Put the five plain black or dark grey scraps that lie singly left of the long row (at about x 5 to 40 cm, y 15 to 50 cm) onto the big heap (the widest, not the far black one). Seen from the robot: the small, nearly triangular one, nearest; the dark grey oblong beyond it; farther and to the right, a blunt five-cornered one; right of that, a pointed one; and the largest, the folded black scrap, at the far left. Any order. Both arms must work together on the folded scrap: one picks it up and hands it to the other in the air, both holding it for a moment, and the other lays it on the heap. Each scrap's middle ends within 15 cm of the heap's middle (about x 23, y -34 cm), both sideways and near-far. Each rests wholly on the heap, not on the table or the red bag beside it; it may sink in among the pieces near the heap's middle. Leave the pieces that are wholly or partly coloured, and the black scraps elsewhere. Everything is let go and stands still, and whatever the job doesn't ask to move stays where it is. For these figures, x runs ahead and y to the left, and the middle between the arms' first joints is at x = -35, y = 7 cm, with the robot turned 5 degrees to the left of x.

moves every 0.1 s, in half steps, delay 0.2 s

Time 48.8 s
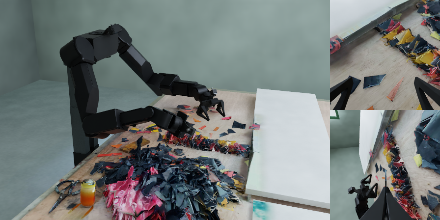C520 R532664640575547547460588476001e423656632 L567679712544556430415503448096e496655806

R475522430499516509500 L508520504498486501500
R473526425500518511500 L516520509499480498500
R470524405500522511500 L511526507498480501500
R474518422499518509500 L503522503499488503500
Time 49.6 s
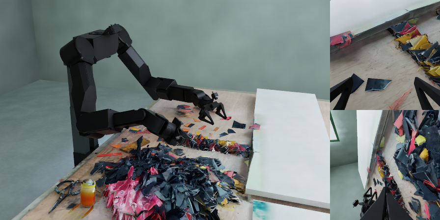C520 R527666617580552531451585483001e418652627 L570683711559552439427503432096e492660800

R479508425498516507500 L505530509499486503500
R478514421498518507500 L512530515500482500500
R474514403496524508500 L510534511501480502500
R473510420498518507500 L505532507501486504500
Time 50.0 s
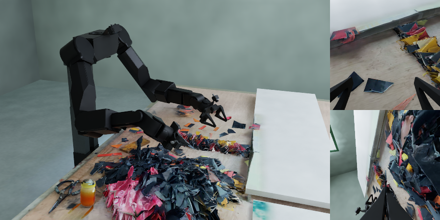C520 R524667605581555522447584487001e417649625 L572686711566550444434502425096e490663796

R476510428500516506500 L505530507499486503500
R478514421498518507500 L510530516500480500500e479518476
R472518404499524509500 L507538512501478502500
R472514423500518506500 L498534507498486505500
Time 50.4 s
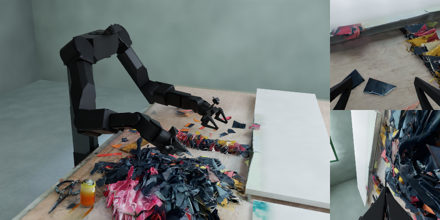C520 R522668593581557513443582492001e417647622 L574689711572549451442502418096e488665792

R472520429499514504500 L501532508501490504500
R475528430500512506500 L508528516501488502500
R472530427501512508500 L505530515501490502500
R472522434500510506500 L501526508501494502500
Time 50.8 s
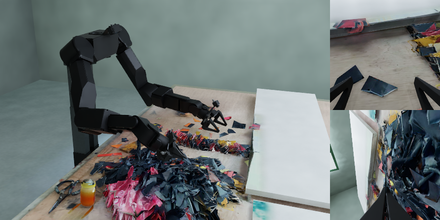C520 R520670581581559506441581496001e418644620 L574693710576549456450500413096e485667788

R473522448500508506500 L502524512503494501500
R478522468500506506500 L503522514503494503500
R480524475500504506500 L500520513
R482522475 L502518510
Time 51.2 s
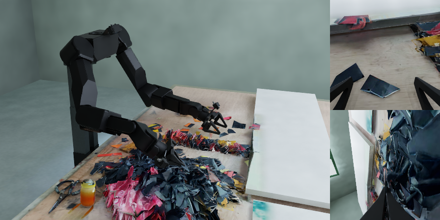C520 R518672572580560502440580499001e419640619 L575695710577548459453500412096e485667786

R482524475 L502518512
R483524476 L500518513
R481524477 L502516512
R482524479 L502516512
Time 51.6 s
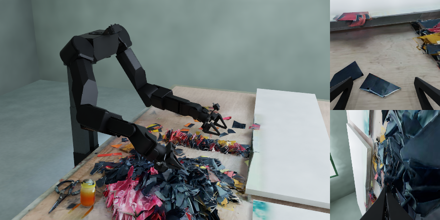C520 R518675570580560501440580498001e420640618 L575697710577549459453500412096e485667786

R484522480 L502518512
R485518482 L502514510
R487512488 L502512510
R488510490 L502510510
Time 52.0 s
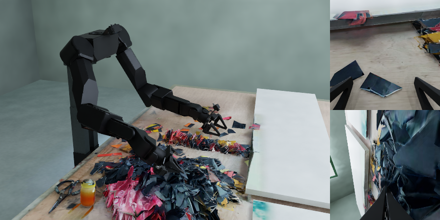C520 R517677568580560501440580499001e421639618 L575697711577549459453500412096e485667786

R488508491 L502510510
R488510491 L501510508
R488508491 L498508507
R488506491 L498506505
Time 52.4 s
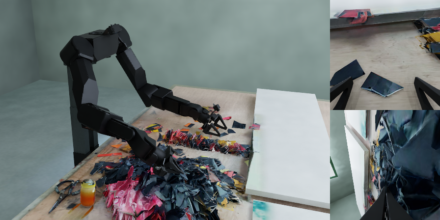C520 R517677568580560501440580499001e421638618 L575698711577549460454500411096e485667786

R491502493
R492502495
R494502496
R497504499
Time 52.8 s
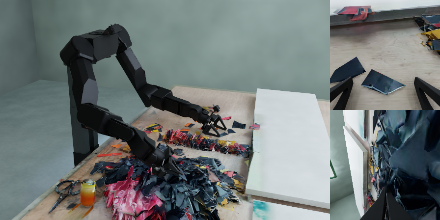C520 R516678567579561501439579499001e421638618 L575699712577550460454500411096e484668786

R498504501
hold
hold
hold
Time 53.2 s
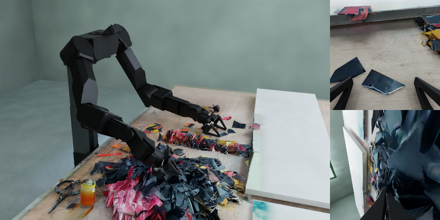C520 R515678567579562501438579499001e421638618 L575699712577550461454500411096e484668786

R500500500499500498514 L501502502
R500498500499500498514 L501508502500498500500
R500500500502500499512 L501510502
L498516501
L496518499
L493518498
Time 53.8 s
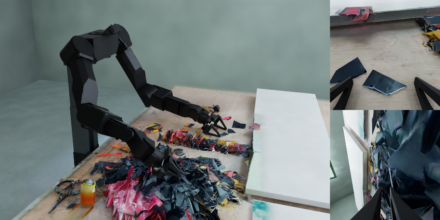C520 R516678567579561501439579499013e421638618 L575699712578549461455500411096e484668786

L490520497
L489522498
L487526500
L487526500
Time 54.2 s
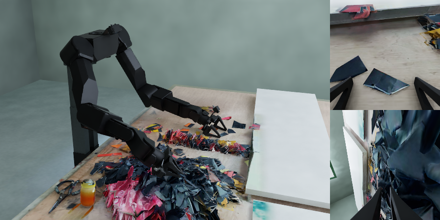C520 R515678567579561501439579499014e421638618 L575701713578549461455501411096e484668786

L487526500
L487524500
L487524500
L487524500
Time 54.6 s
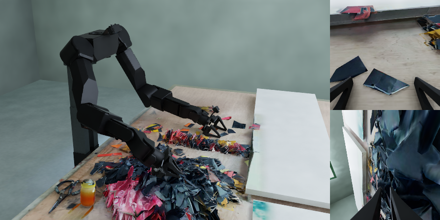C520 R515679567579562501438579500014e421638618 L575701713579547461455501411096e484668786

L489524500
L487524500
L487524500
R491490503500500500522 L487524500
R481480507500500500522 L487524500500500506500
R470466524496500499528 L489524500500500506460
R468462541496498499517 L487524500502500506460
R485458565494492494510 L492524507502500506460
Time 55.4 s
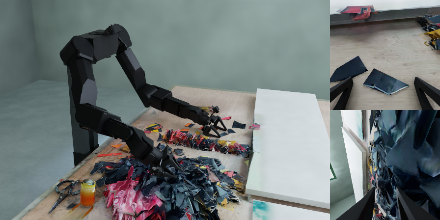C520 R513677567578563501437578502037e418639618 L575701712579547460455500411089e483668786

R502456576495488491500 L489522504501502504460
R506464576495488491500 L489522504501502504460
R510476581497486492500 L491522503502500506460
R514480584499484492500 L491522503
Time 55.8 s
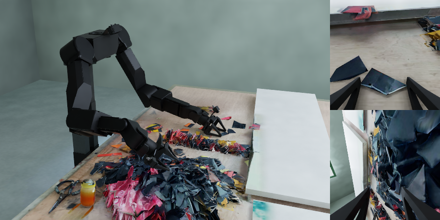C520 R508672577578562502438578500050e409645620 L575701713579547461456500410071e483668785

R517486588501482491500 L491522503
R521492592501480491500 L491508503
R520496591501482491500 L491492503
R519496589501482491500 L491482503
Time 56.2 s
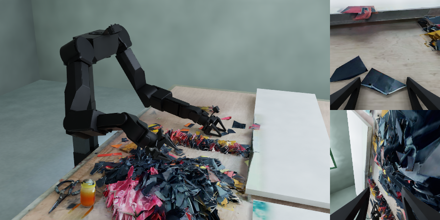C520 R510668590580559508441580493050e406649622 L575701713579547461456500410071e483668785

R521498592502482493500 L493476498
R521500592502482493500 L500472500
R523500592502482493500 L504468501
R523506594502480493500 L503462501498508494490
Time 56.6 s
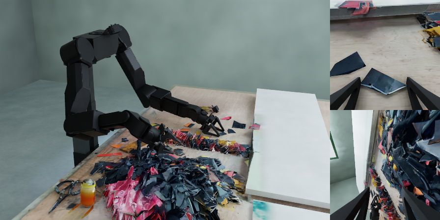C520 R512667603582556515446583488050e405653625 L573701713577551461456498410071e482669786

R523504594502480493500 L503454501495514491490
R521504592504482492500 L507446502494514489490
R521504594504482492500 L504444499492518490490
R521506594502480493500 L495444493490526491490
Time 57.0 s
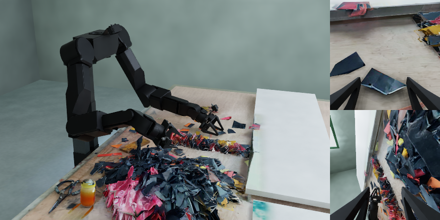C520 R516667615582553523450585483050e407655628 L572699713575552458452498412071e482669788

R522506590502480493500 L497446499491526488490
R522506590502482493500 L497450503492526490490
R522506590502482495500 L491452499492528490490
R523506592502482495500 L492448496491526488490
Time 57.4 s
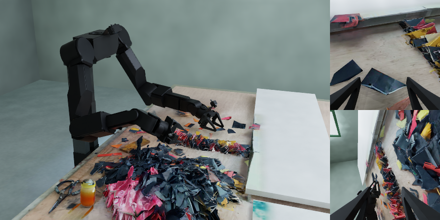C520 R521668630581548533456587479050e410659632 L570694713567547443438495422071e484667796

R524504589502482493500 L492448496490526489490
R528500588501482491500 L492448495490528489490
R526500584501482491500 L492452496492526490490
R527500586502482493500 L495452498492524490490
